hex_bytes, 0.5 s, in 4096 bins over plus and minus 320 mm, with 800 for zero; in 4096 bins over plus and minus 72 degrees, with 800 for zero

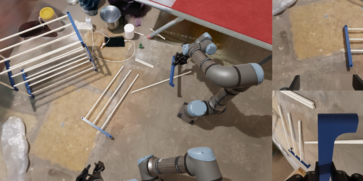R 307 1229 599, -70 56 -45, 71 64 -30, 21. L -236 966 -147, -39 89 25, 53 0 85, 88. Camera 1383, 0 96 29, 100 0 0

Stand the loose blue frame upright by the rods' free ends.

71D79E8258AA7D2683FFE800800800800800800001
